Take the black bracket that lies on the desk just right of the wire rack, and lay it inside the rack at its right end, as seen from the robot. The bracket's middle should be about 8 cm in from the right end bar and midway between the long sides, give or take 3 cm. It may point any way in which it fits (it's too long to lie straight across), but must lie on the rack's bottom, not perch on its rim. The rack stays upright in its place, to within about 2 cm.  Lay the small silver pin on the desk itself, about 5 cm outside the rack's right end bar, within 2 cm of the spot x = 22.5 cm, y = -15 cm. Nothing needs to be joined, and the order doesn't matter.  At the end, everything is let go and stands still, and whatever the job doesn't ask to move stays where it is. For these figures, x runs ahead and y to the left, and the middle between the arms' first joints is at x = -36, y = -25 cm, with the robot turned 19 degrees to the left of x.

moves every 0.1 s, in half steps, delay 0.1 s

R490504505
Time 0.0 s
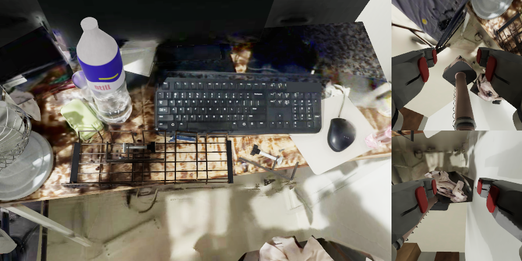C564 R629650272497600502600503504105e656597248 L418650255498600499567502574105e452593235

R473508512502500502505 L498500496
R469508514e512488499 L498500496
R471508512502500500500e520482499
R477508510
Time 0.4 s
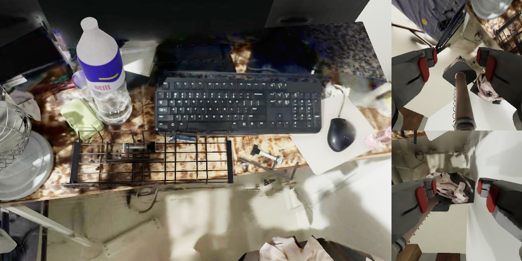C564 R625651275497600503600503503106e656596248 L418650255498600499567502574106e452593235

R473508512502500500500
R469508514504500502500
R469508514e498496502
R469508514502500502500e498494504
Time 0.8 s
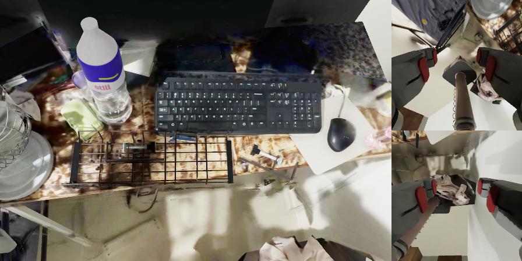C564 R620653277497600505600503502106e655595249 L418650255498600499567502574106e452593235

R473508514
R469508514502500500500
R477506508
R477506508502500502500
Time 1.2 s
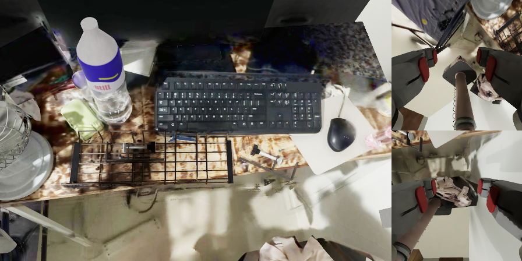C564 R617655280498600506600502501106e653595250 L418650255498600499567502574106e452593235

R473508512
R469508514502500502500
R469508514504500500500
R469508514
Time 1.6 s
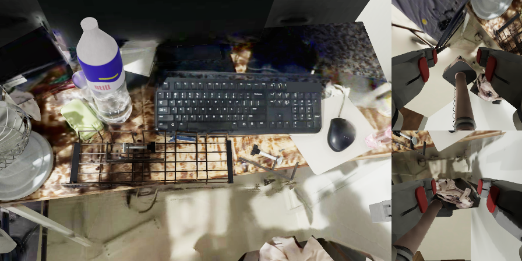C564 R613656283498600508600502499106e651595251 L418650255498600499567502574106e452593235

R469508514
R469508514502500502500
R471506512
R471506512506502502500
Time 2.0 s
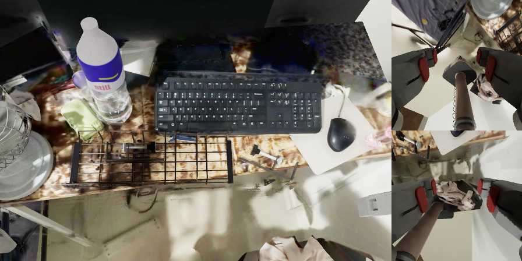C564 R608658285498600509600502498106e648596252 L418650255498600499567502574106e452593235

R469508514508504501500
R469510514506502500500
R469508514506502500500
R469508514508504501500
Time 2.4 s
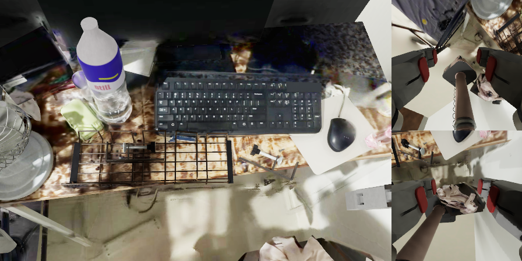C564 R604659289499599513600502495106e645597252 L418650255498600499567502574106e452593235

R469508516508504503500
R469508514508504503500
R475506508
R473506510506502500500
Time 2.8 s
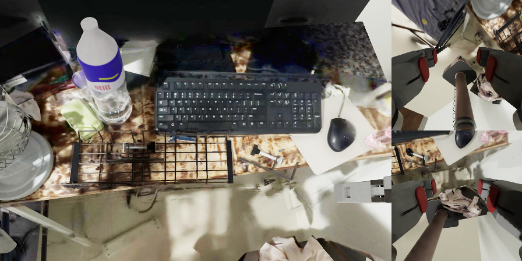C564 R600661292500598519600502491106e641599252 L418650255498600499567502574106e452593235

R471506514508504501500
R469508514506504500500
R469508514506504500500
R469506514508502501500
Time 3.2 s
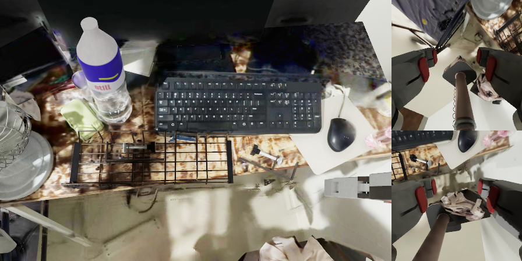C564 R595663295502597524599502486106e637601252 L418650255498600499567502574106e452593235

R469508514508502501500e466524494
R469508514508504501500e461528491
R471506508504502502500
R473506508506502502500
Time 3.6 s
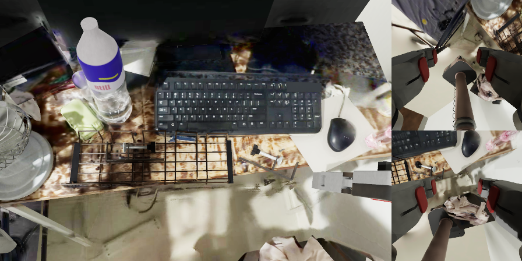C564 R590664298502596529599503483106e631604251 L418650255498600499567502574106e452593235

R471506514508504501500
R469508514508504501500e465522489
R469508514508504503500e461526487
R467510512506504502500
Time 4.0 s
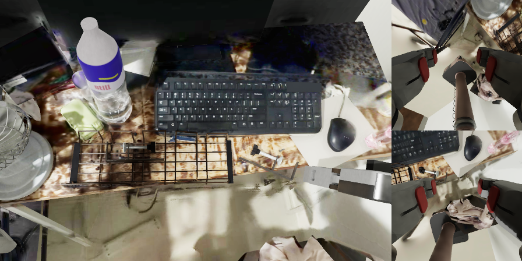C564 R586665302504594535598504479106e627607251 L418650255498600499567502574106e452593235

R469508514506504500500
R469506514508504501500
R475504508e465522483
R475506510506502500500e461526481
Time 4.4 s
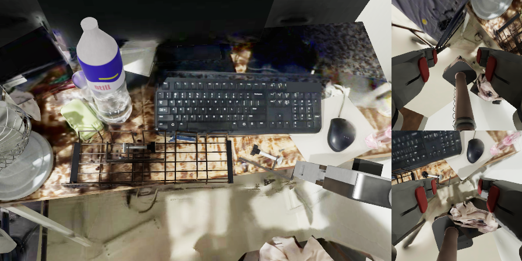C564 R582667305506592540597504476106e622609249 L418650255498600499567502574106e452593235

R467510510506504502500
R467508514506504500500
R471506514508504501500
R469506514508504501500e464520477
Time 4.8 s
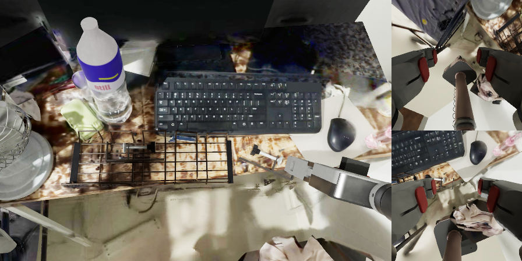C564 R578669308508590543596505472106e616612246 L418650255498600499567502574106e452593235

R469508514508504501500e458522475
R467508512506504502500
R475506508
R475504510506502500500
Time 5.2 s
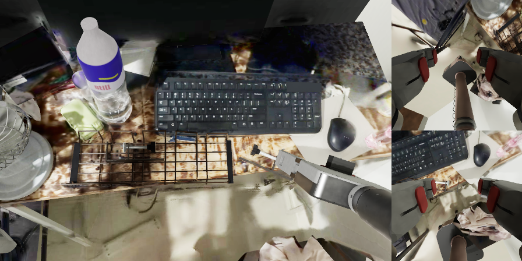C564 R574670311510588547595506468106e610615243 L418650255498600499567502574106e452593235

R473506514508504501500e469514480
R471506512508502501500e466514477
R471508508506502502500
R475506510504502500500
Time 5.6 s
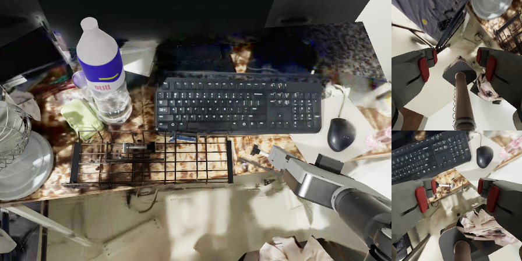C564 R570672314512585552593508465106e606617240 L418650255498600499567502574106e452593235

R477504508504502500500
R477502508506502502500e475506484
R479502509504502500500e475506482
R480504505502502500500
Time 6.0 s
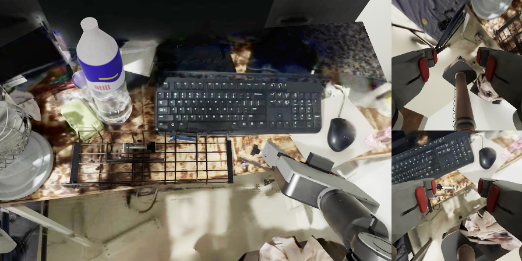C564 R567673316514583554592509463106e602617238 L418650255498600499567502574106e452593235

R480502505
R486500503
R486500503504500502500
R484500505e485506487
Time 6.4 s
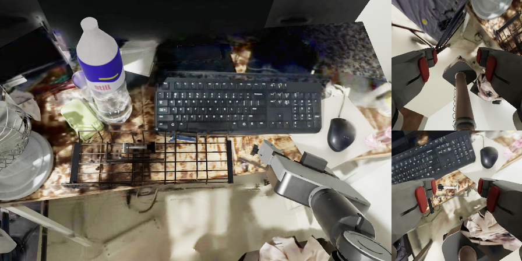C564 R566673317515582556592510462106e600617237 L418650255498600499567502574106e452593235

R486502503502500500500e483504487
R486502501
R486500503502500502500
R486500503
